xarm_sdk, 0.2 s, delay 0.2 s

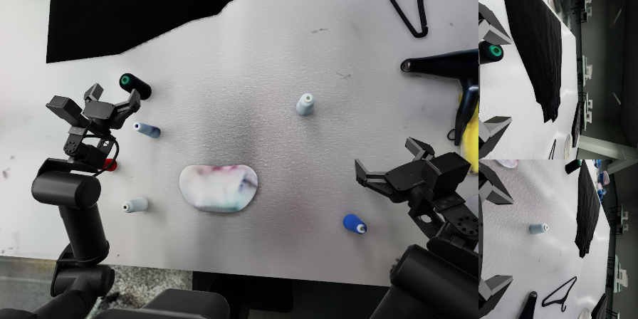R 361 -419 232, 75 33 -57, 40 -92 -1, 107. L 540 225 228, 94 -18 -30, -19 -98 0, 107. Camera 296 -200 792, 7 16 -98, 1 -99 -16
right.set_servo_cartesian([361.4, -419.0, 231.9, -179.3, -55.3, 22.9])
right.set_gripper_position(850)
left.set_servo_cartesian([539.6, 224.5, 227.8, -179.7, -72.5, -11.0])
left.set_gripper_position(850)

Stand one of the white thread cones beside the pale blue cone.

left.set_servo_cartesian([435.4, 247.4, 205.1, -178.9, -61.1, -17.3])
left.set_gripper_position(780)
